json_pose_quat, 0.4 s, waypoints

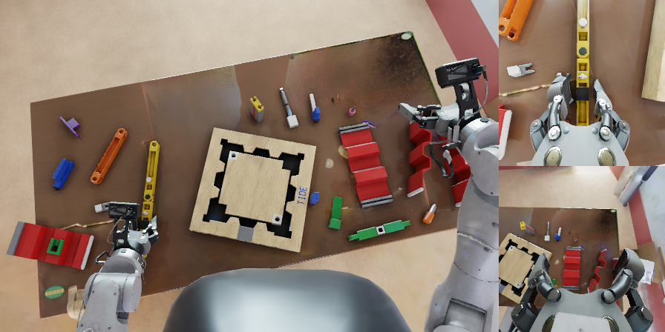R 557 -346 303, 78 21 -59, 27 -96 1, 121. L 315 301 21, 71 1 -70, 1 -100 -1, 39. Camera 190 16 1005, 28 1 -96, 4 -100 0
{"right": {"position": [0.557, -0.346, 0.303], "rotation": [0.057, -0.883, -0.126, -0.448], "gripper": 0.121}, "left": {"position": [0.315, 0.301, 0.021], "rotation": [0.005, -0.923, -0.001, -0.386], "gripper": 0.039}}

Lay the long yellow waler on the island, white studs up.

{"left": {"position": [0.318, 0.301, 0.019], "rotation": [0.005, -0.923, -0.002, -0.386], "gripper": 0.038}}
